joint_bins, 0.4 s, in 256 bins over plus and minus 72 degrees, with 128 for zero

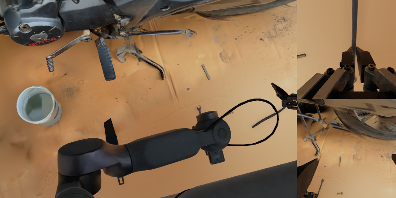R joints -127 65 70 135 34 -25 -23, 293 -339 377, 78 20 -59, 23 -97 -1, 101. L joints 32 -89 67 -71 69 1 62, 251 -162 19, 18 -14 -97, 0 99 -14, 6. Camera 122 70 1226, 22 -5 -97, -24 -97 0

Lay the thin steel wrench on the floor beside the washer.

129 132 124 130 127 124 136 153 128 128 127 128 128 127 128 54
